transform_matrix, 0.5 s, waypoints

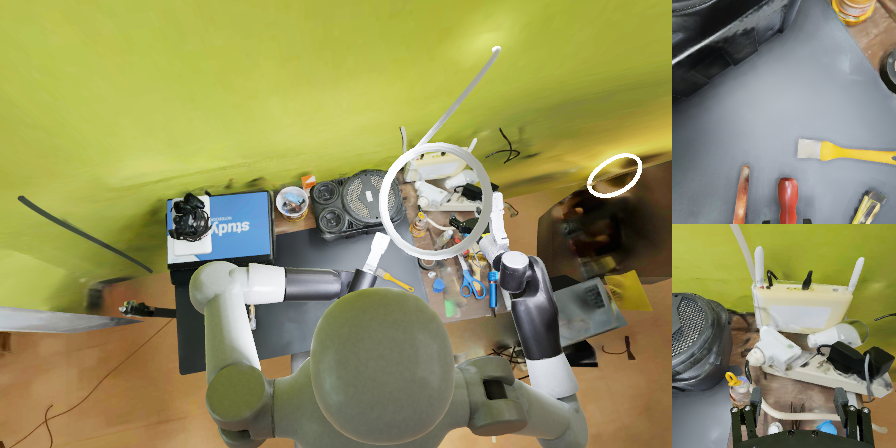R 458 -332 212, 81 14 -57, 16 -99 -2, 69. L 300 -40 51, 20 -9 -97, -43 -91 0, 31. Camera 33 40 1360, 34 0 -94, -6 -100 -2
right matrix: 0.568 0.161 0.807 0.458 0.078 -0.987 0.143 -0.332 0.819 -0.018 -0.573 0.212; gripper: 0.069
left matrix: 0.882 -0.425 0.202 0.300 -0.415 -0.905 -0.094 -0.040 0.223 -0.001 -0.975 0.051; gripper: 0.031

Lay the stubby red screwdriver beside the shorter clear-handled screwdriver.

right matrix: 0.568 0.162 0.807 0.458 0.078 -0.987 0.143 -0.333 0.819 -0.018 -0.573 0.211
left matrix: 0.877 -0.440 0.193 0.303 -0.429 -0.898 -0.096 -0.045 0.216 0.001 -0.976 0.038; gripper: 0.032
